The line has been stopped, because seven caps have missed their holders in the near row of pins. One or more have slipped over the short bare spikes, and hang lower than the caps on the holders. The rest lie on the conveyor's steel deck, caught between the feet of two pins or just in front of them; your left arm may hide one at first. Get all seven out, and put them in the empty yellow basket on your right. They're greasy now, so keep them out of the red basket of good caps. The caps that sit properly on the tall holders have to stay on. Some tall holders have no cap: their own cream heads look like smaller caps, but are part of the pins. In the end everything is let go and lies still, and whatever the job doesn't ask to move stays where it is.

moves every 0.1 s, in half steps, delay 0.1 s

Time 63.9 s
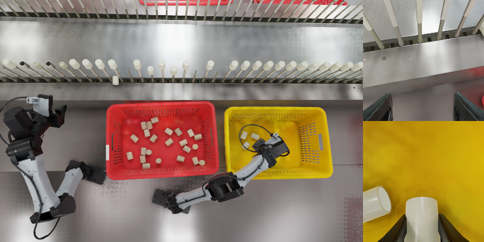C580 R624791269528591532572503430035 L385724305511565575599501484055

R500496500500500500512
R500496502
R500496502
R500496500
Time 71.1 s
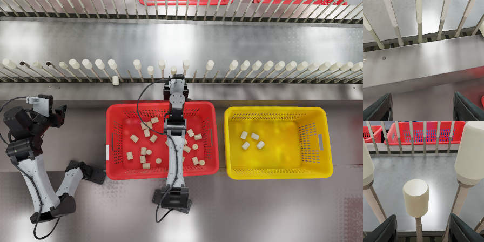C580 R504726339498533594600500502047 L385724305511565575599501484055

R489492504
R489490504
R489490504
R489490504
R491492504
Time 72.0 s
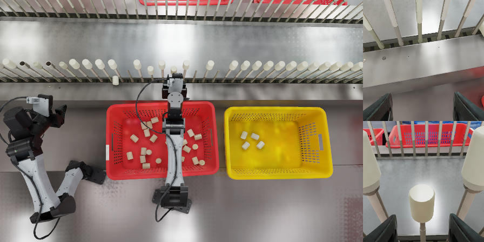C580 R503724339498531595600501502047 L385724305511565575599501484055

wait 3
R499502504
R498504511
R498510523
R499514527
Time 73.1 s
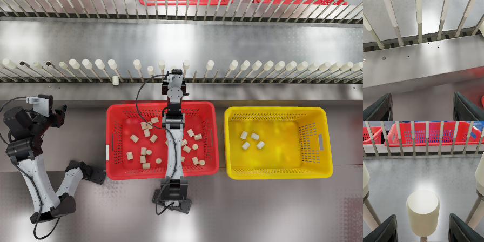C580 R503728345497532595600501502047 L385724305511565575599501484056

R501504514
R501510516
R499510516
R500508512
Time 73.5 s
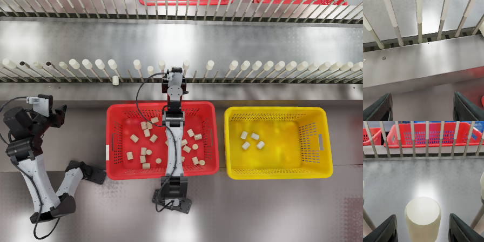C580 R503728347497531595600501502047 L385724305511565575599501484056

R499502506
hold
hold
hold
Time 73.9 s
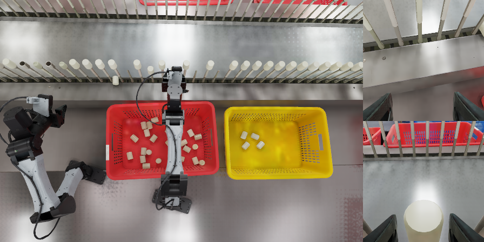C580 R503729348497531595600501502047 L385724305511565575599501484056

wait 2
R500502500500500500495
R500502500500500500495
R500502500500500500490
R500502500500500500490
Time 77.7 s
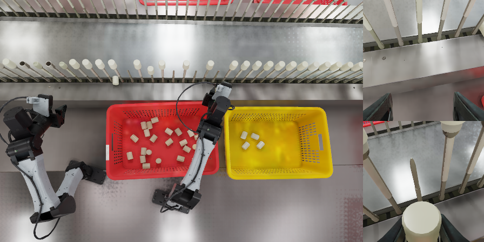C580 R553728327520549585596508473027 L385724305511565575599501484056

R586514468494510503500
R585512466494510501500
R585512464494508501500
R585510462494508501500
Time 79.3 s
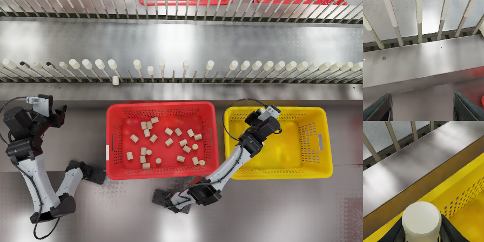C580 R605741303541562567582509443027 L385724305511565575599501484056

R567546457491508504500
R564552458491508504500
R558560461489508504500
R556564459488510502500
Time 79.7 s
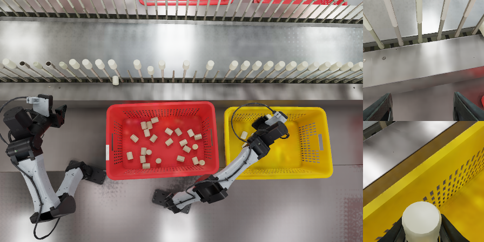C580 R616751297542567561577509437027 L385724305511565575599501484056

R552570462486510502500
R548574463487510504500
R547578465487510504500
R545578466486510502500
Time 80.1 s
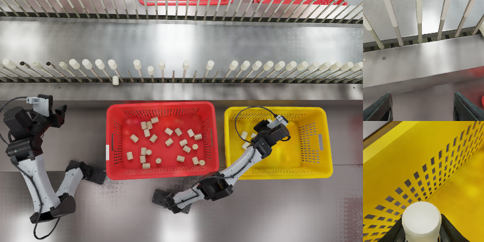C580 R621764293541573554574508433027 L385724305511565575599501484056

R545576467488510502500
R543576468488510502500
R541574466488510502500
R539564469488510502500
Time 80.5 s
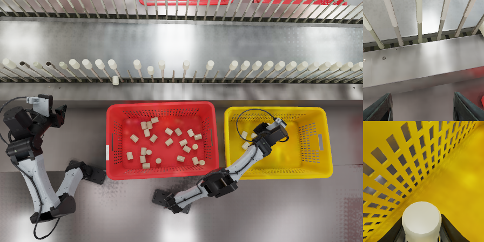C580 R625776291541577548571506430027 L385724305511565575599501484056

R535548471490508502500
R528524477494506499500
R524520475496504499500
R522520476496504499500
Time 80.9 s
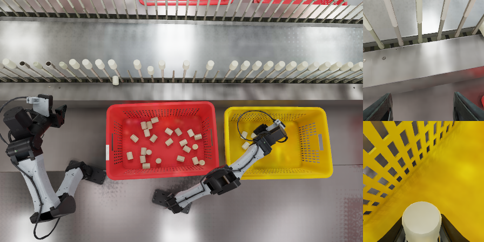C580 R628784290542580543568504427027 L385724305511565575599501484056

R524524475496504501500
R524524475496504501500
R522520478496504501500
R520516478
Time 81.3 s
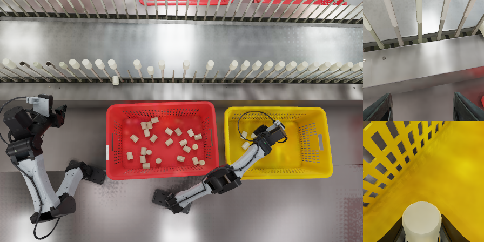C580 R629788289541581542567504426027 L385724305511565575599501484056

R520516478496504501500
R518520478496504501500
R516516479
R514512477
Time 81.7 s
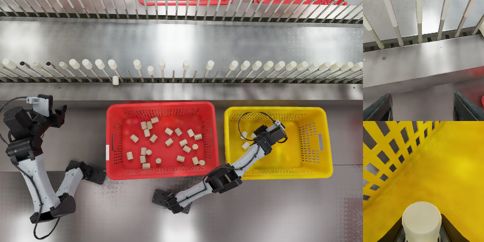C580 R631790288541582540567503425027 L385724305511565575599501484056

R515506479
R515504479
R513504481
R513504481
R511504484
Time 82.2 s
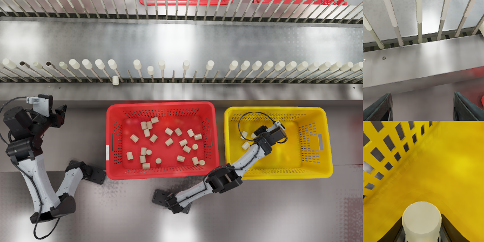C580 R631791287542582540566503425027 L385724305511565575599501484056

R506502491
hold
hold
hold
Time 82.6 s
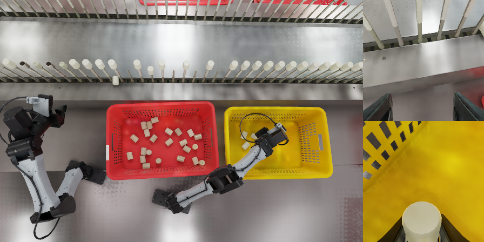C580 R633791285542582539565502424027 L385724305511565575599501484056

hold
R498500502500498500520
R498500502500500500520
R498500502500500500512
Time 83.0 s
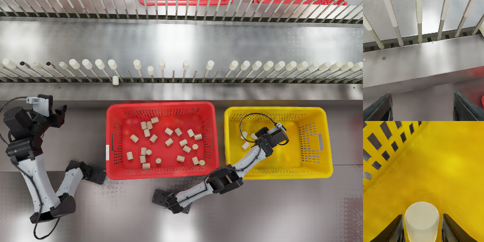C580 R633791285542582539566502425041 L385724305511565575599501484056

hold
hold
hold
hold
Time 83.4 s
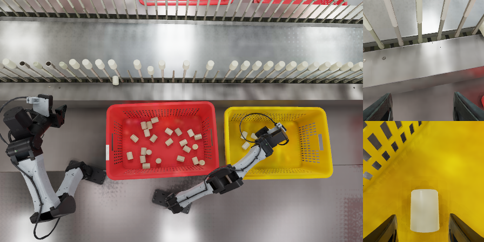C580 R633791285542582539566502425047 L385724305511565575599501484056

R496494501
R492488501
R481462506502496500500
R471436507504494499500
R461408511508492497500
R457378518511490492500
R447360524512488490500
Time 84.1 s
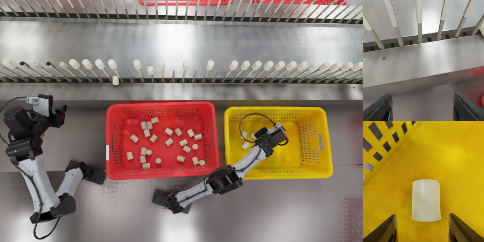C580 R630789284540583538566502425047 L385724305511565575599501484056

R441364525513486492500
R439380521511486494500
R438394519511486496500
R438398517509486496500
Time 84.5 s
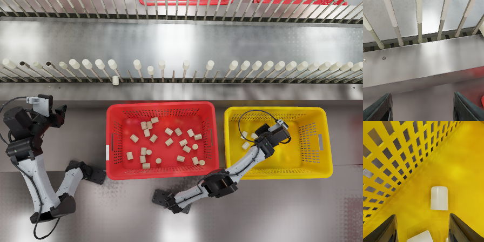C580 R625771288542580543569503428047 L385724305511565575599501484056

R434396518509486496500
R431392521511486496500
R429386523515484493500
R423384526517484491500
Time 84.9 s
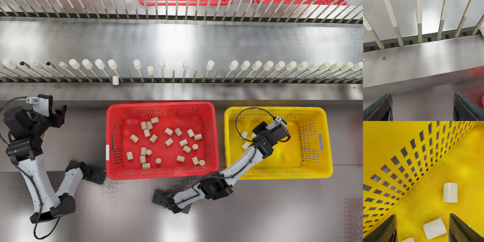C580 R617761289539579547573505431047 L385724305511565575599501484056

R417388523517484491500
R407406523515484493500
R402424522514484498500
R400440522514484498500
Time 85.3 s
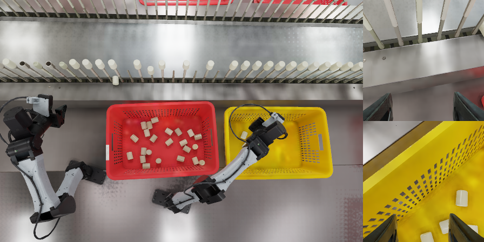C580 R608747293540574554577505437047 L385724305511565575599501484056

R400446522514484498500
R396452521514484498500
R394454521516484497500
R392458520516486499500
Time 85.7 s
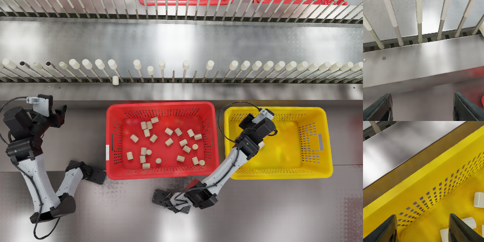C580 R593741298537570562583505445047 L385724305511565575599501484056

R391464518516486499500
R393466517516486499500
R395470515514486499500
R397470515514486499500
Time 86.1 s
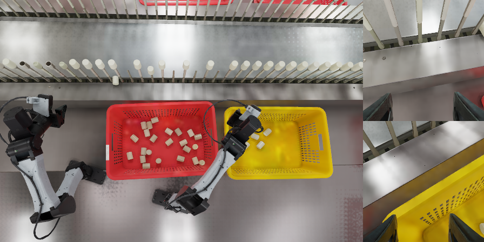C580 R578738303533565569588506452047 L385724305511565575599501484056

R399470512514488499500
R398472510512488500500
R400472510512490498500
R402474510512490498500
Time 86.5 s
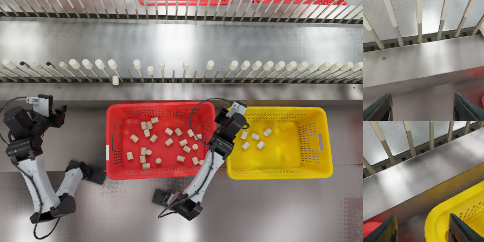C580 R563735308527560575592508461047 L385724305511565575599501484056

R406476507512490498500
R407476505512490498500
R407476505512492498500
R407476505514492498500
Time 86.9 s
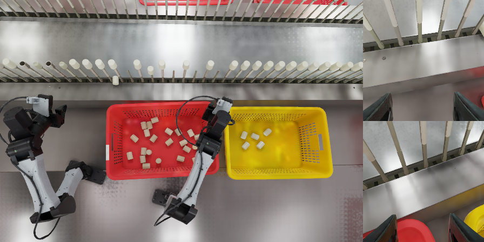C580 R548732312522556580595507469047 L385724305511565575599501484056

R407478505512492498500
R411480504512492498500
R411480504512492498500
R413480502512492498500
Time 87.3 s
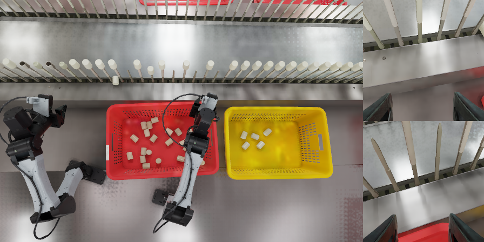C580 R535730316518551584597506476047 L385724305511565575599501484056

R413480502512492498500
R415478501512492498500
R415480501512492500500
R417480501512492500500
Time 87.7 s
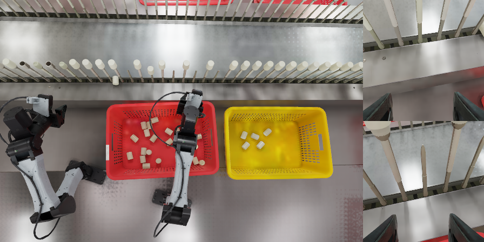C580 R519727321512545589599505485047 L385724305511565575599501484056

R417480501510492498500
R417482503510492498500
R418482505510492498500
R418482509512492498500
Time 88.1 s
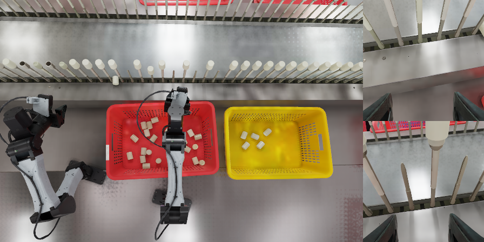C580 R504724323506540592600503492047 L385724305511565575599501484056

R419486513510492498500
R420490521510492498500
R421488526510492498500
R450482517508496499500
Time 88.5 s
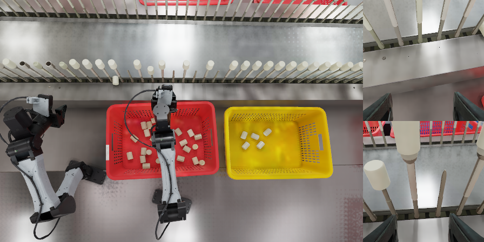C580 R490724327500536593600501500047 L385724305511565575599501484056

R459482520508498501500
R464482527510500500500
R459488532508498501500
R471496518
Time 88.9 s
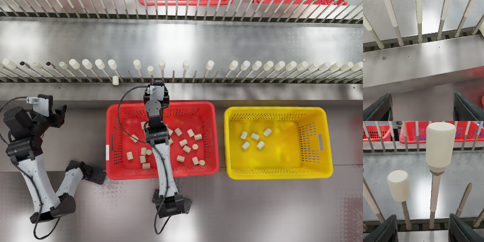C580 R484723332498533594600501502047 L385724305511565575599501484056

R480494516
R485486517506500501500
R483486519506500501500
R482492515
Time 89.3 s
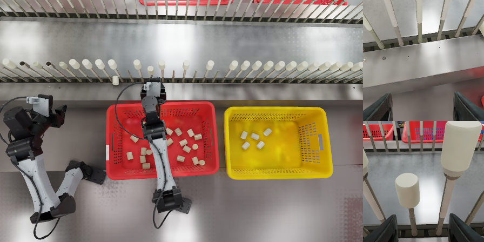C580 R482725335498534594600500502047 L385724305511565575599501484056

R484492513
R486490513506500501500
R486488513506500501500
R486490513
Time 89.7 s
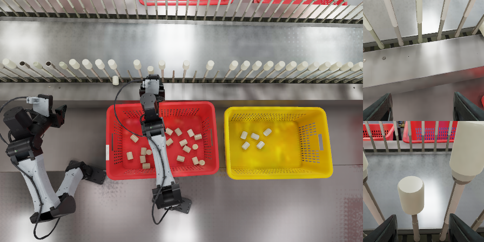C580 R481726338498533594600500502047 L385724305511565575599501484056

R487488506
R488486502
R489484498
R491482497506498501500
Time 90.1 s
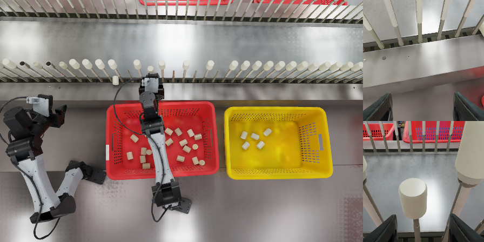C580 R480726339498533594600500502047 L385724305511565575599501484056

R491484497
R491486497
R493490497
R495492497
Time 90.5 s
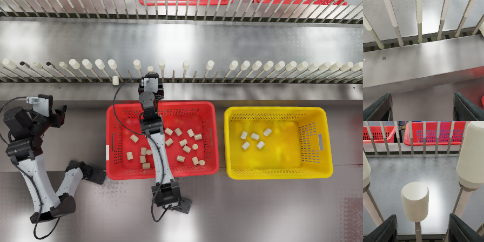C580 R479726340498532595600500502047 L385724305511565575599501484056

R497492496
R499494496
R499496496
R502496498
R502496498
R502498498
R501498496
R502498498
R502498498
R502498498
R502498498
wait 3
R507502507
R513506516
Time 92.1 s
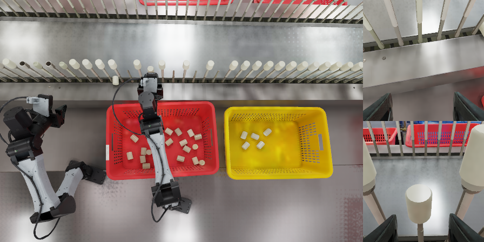C580 R479725340497531595600500503047 L385724305511565575599501484056

R511512526
R506514533
R507518539
R507522537
